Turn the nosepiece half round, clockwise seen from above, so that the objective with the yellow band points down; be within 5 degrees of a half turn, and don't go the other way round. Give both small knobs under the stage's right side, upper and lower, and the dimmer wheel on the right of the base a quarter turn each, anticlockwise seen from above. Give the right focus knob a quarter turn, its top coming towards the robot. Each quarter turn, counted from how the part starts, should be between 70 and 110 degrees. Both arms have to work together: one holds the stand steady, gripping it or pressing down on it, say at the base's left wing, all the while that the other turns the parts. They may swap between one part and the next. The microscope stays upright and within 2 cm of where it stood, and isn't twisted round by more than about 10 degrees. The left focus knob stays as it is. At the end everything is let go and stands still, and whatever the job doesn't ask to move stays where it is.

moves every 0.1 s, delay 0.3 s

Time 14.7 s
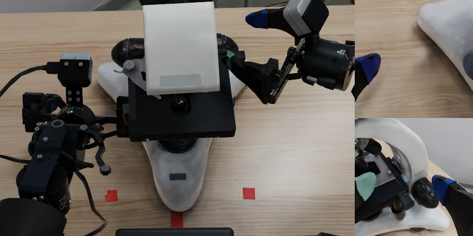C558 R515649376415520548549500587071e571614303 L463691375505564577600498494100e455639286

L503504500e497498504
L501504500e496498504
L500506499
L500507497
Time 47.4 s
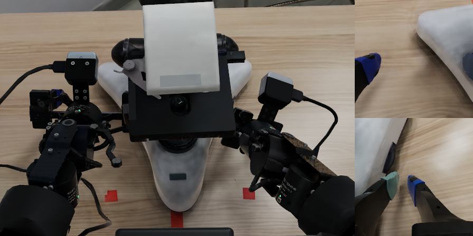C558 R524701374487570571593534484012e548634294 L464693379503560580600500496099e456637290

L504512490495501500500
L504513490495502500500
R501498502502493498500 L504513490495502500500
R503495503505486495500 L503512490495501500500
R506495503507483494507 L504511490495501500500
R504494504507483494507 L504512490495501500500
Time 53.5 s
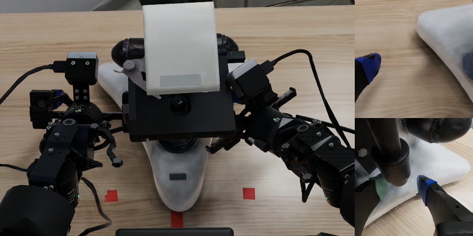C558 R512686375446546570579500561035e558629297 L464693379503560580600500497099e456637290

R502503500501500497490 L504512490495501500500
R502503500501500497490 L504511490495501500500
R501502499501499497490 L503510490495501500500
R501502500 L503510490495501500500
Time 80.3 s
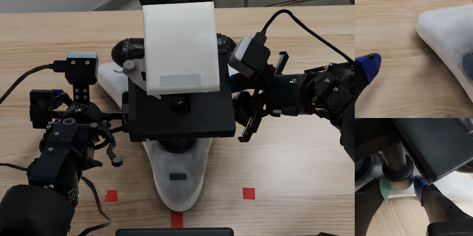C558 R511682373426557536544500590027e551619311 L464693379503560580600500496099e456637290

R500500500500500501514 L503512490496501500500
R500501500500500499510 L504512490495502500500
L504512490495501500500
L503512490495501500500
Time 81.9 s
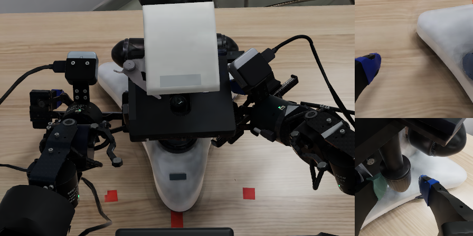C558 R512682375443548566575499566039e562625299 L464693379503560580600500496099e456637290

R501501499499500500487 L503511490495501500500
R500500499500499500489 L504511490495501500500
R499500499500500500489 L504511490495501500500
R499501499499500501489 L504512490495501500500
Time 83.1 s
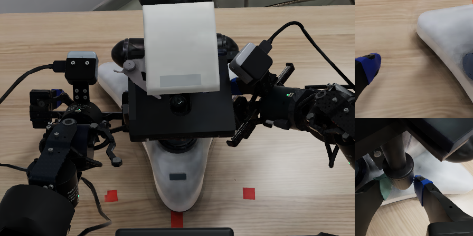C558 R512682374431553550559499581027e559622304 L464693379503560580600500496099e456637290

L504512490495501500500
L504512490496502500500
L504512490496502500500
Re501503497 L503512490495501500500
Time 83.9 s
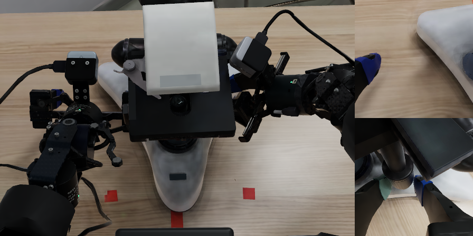C558 R512682373426556537545500590027e551619311 L464693379503560580600500496099e456637290

R499500500500500500510 L504513490495501500500
L504512490495502500500
L504511489495501500500
L504511489495501500500
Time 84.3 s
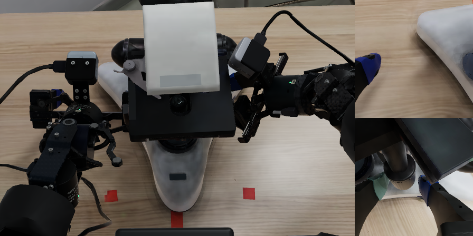C558 R511682373426557536544500590038e551619311 L464693379503560580600500496099e456637290

L504512490495502500500
R501499501502508502500 L504513490496502500500
R500499501503515503500 L504513490496502500500
R499501496502518505500 L503512490495501500500
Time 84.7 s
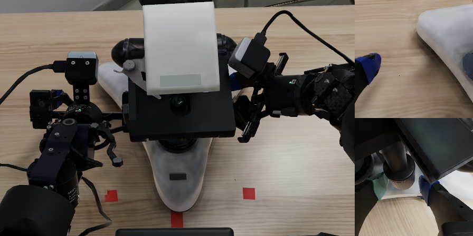C558 R511683373426557536544500590039e552619310 L464693379503560580600500497099e456637290

R496501495502518505500 L503511490495501500500
R497501496503517505500e508518474 L504512490495501500500
R499501497503518504500e503519475 L504512490495501500500
R501501498501512504500 L504513490495501500500
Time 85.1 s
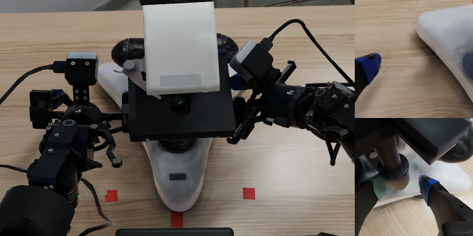C558 R512682375433553552560498580039e560620306 L464693379503559580600500496099e456637290

R498501496499503502500 L504513490495502500500
R502500500500501500475 L504513490495502500500
R502500500500500500475 L504512490495501500500
R501500499500500500487 L504511490495501500500
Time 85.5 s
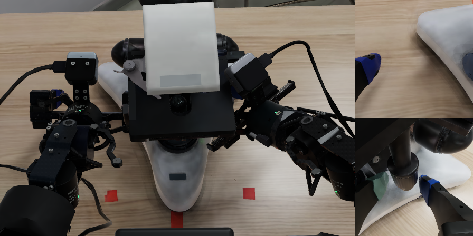C558 R511682374443548567576500565039e562626298 L464693379503560580600500496099e456637290

R500501498500499500489 L504511489495501500500
R500500498500499500489 L504511490495501500500
R500500498499499501489 L504512490495502500500
R500501498498492499490 L504512490495502500500
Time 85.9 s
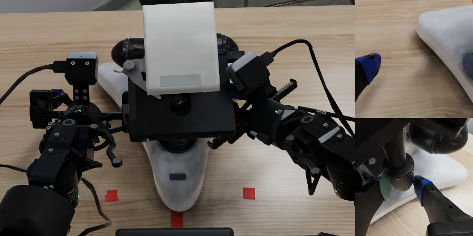C558 R512682375444548568577499564026e562626298 L464693379503560580600500496099e456637290

R500501497497483497490 L504512490495502500500
R500500498497480497490 L504512490495502500500
R500501498497480496490 L504512490495502500500
R500501499496481496490 L504512490495502500500
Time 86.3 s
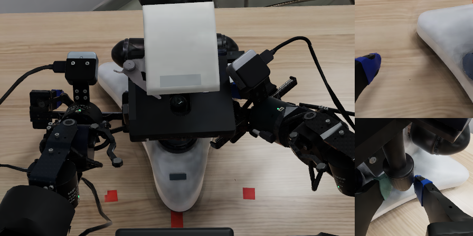C558 R512682375440549563572499569027e561625300 L464693379503560580600500497099e456637290

R501501499496481496490 L504512490495502500500
R501501499497489497490 L504512490495502500500
R502501500498497498490 L504512490495502500500
L504512490495502500500
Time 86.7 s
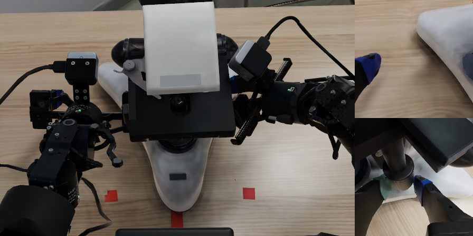C558 R511682374428554543550499586027e556621307 L464693379503560580600500497099e456637290

L504513490495502500500
L504512490495502500500
L504512490495502500500
L504512490495501500500
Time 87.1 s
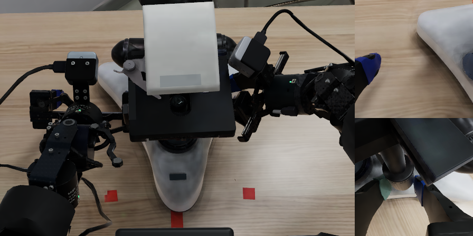C558 R511682374426557537545499590027e551619311 L464693379503560580600500497099e456637290

L504512490495501500500
R500500499500499500514 L504513490495502500500
R500500499500499500514 L504513490495502500500
R500501500500500500510 L504513490495501500500
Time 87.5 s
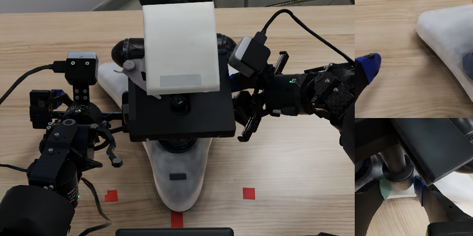C558 R511682374426557537544499590027e551619311 L464693379503560580600500496099e456637290

L504511490495501500500
L504511490495501500500
L504511490495501500500
L503511490495502500500
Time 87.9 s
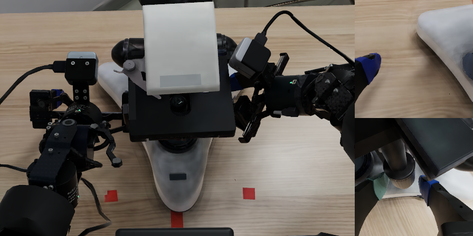C558 R511683373426557536544500590039e551619311 L464693379503560580600500496099e456637290

L504512490495502500500
L504512490495501500500
L504512490495501500500
L504512490496502500500
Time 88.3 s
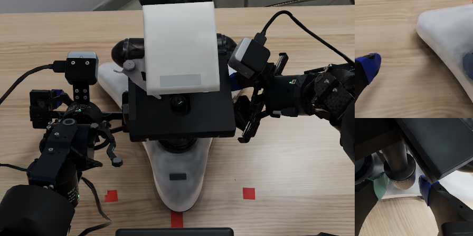C558 R511683373426557536544500590039e551619311 L464693379503560580600500496099e456637290

L504511490496502500500
L504511490495501500500
L504512490495501500500
L504513490495502500500
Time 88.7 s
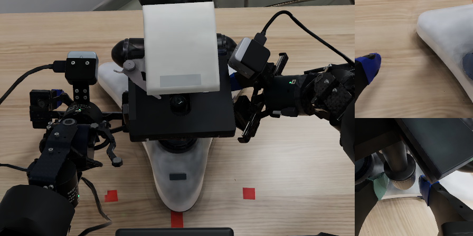C558 R511683373426557536544500590039e551619311 L464693379503560580600500496099e456637290

R518498490501506503506 L504512490496502500500
R536495480502512506506 L504511490495502500500
R537497484494519510507 L504511490495501500500
R519497497486523514500e518509475 L503511490495501500500
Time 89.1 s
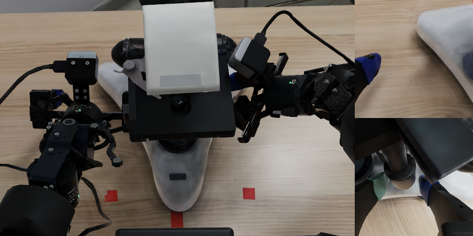C558 R512682373426555538545500589040e553619310 L464693379503560580600500496099e456637290

R506492506485523517505e506511482 L504512490495502500500
R512492507484525517500 L504512490496502500500
R518496506484525514506 L504513490496502500500
R517495506484524514505 L503513490495501500500
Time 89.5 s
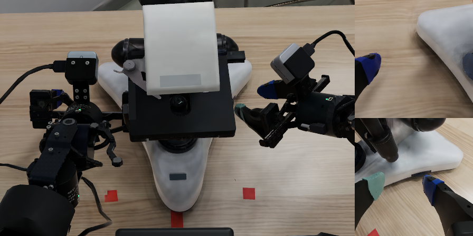C558 R524681371431552551565513575048e567620301 L464693379503560580600500496099e456637290

R515495506484524515506 L503512490495501500500
R516495507484525515500e499510486 L504512490495501500500
R508496508483522516500e489516488 L504512490495501500500
R499494510483522520500 L504512490495501500500
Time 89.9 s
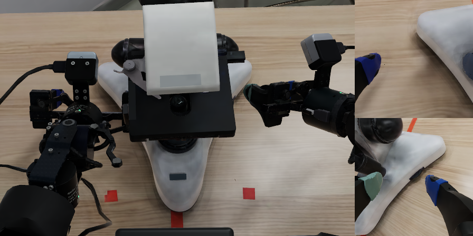C558 R530678375442551563580548535056e569622296 L464693379503560580600500496099e456637290

R492492512484521522505 L504512490495501500500
R493493512484521521505 L504512490495501500500
R494494512484521521505 L504512490495501500500
R495495512483521521500 L504512490495501500500
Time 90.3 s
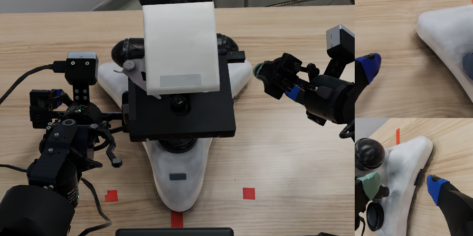C558 R533676379451556567572569494060e565627293 L464693379503560580600500496099e456637290

R495495512483521522500 L504512490495501500500
R494492514484521522500 L504512490495501500500
R495493514483521521500 L504511490495501500500
R495493514483521521500 L504511489495501500500
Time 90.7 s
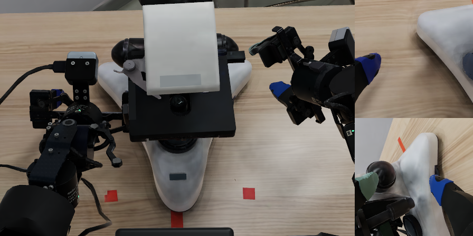C558 R530675384455560566543579457065e555631295 L464693379503560580600500496099e456637290

R497495509491513513500 L504512490495501500500
R499497503498504504500 L504512490495502500500
R502501499 L504512490495502500500
R502501499 L503513490495502500500
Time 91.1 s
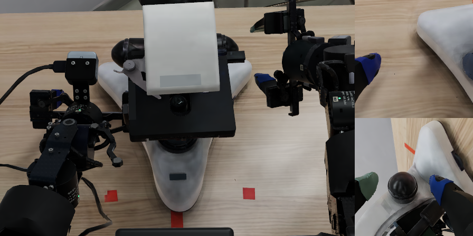C558 R527673389456563564506573432065e546630300 L464693379503560580600500497099e456637290

R502502499 L504513490495502500500
R502502499 L504512490495501500500
R502501499 L504512490495501500500
L504511490495501500500
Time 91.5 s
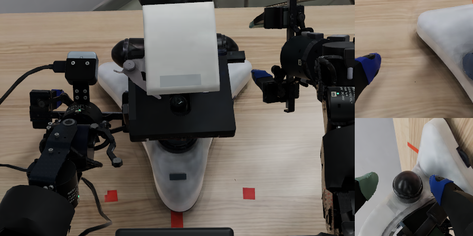C558 R527672389456563564503572431065e545630301 L464693379503560580600500496099e456637290

L504511490495501500500
L503511490495501500500
L504512490495501500500
L504512490496502500500
R495503503497501500500 L504512490496502500500
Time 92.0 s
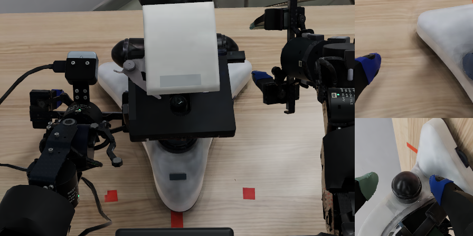C558 R527672389456563564503572431065e545630301 L464693379503560580600500496099e456637290

R489507505494501499500 L503513490495501500500
R484507507493501499500 L503512490495501500500
R485505506494501499500 L504511490495502500500
R490504504495500498500e485491511 L504511490495501500500
R491502502497499499500e486494508 L503511490495501500500
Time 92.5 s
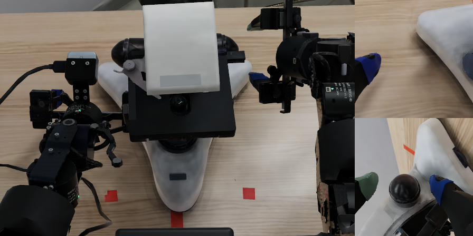C558 R526674389458566562502569428065e544629303 L464693379503560580600500496099e456637290

R488497502498501503500 L503512490495502500500
R491498501 L504512490496502500500
R491498501 L504513490496501500500
R492498501499499500500 L503513490495501500500
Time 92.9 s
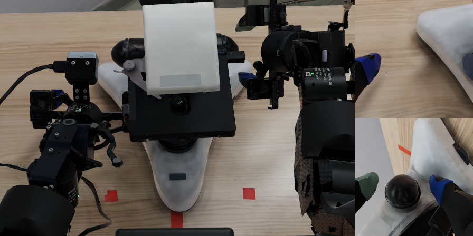C558 R522676391460572557503563423065e538626307 L464693379503560580600500497099e456637290

R491498501 L504513490495501500500
R494498502e491496504 L504512490495502500500
R496500501e492497503 L504512490495502500500
R496497502 L504512490495501500500
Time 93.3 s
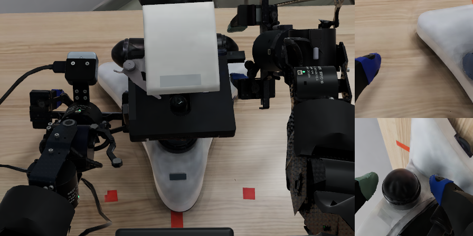C558 R519676391460572556503562422065e536625307 L464693379503559580600500496099e456637290

R498497502500500501468 L504513490495501500500
R498498501500500500468 L504513490495501500500
R498498501500500500482 L504513490495501500500
R497500499500500501490 L504512489495501500500
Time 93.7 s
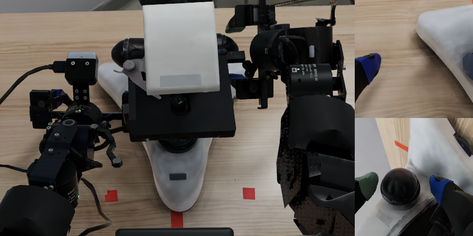C558 R518677390460573555503561421059e535625308 L464693379503559580600500496099e456637290

R497500499499500501490 L504511489494501500500
R498500499499499500490 L504511490495502500500
L504512490495502500500
L504512490496502499500
